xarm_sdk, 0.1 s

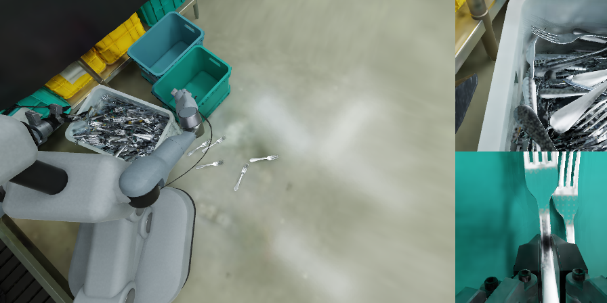R 634 -176 51, 34 6 -94, 78 -58 24, 9. L 415 339 374, 78 -20 -60, -24 -97 1, 101. Camera -36 -482 1365, 25 1 -97, 5 -100 0
right.set_servo_cartesian([634.2, -176.4, 50.9, 165.5, -14.2, 57.2])
right.set_gripper_position(78)
left.set_servo_cartesian([414.8, 339.2, 373.9, 178.9, -53.2, -13.2])
left.set_gripper_position(850)

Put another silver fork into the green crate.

right.set_servo_cartesian([631.9, -179.5, 35.9, 165.4, -13.9, 57.1])
right.set_gripper_position(0)
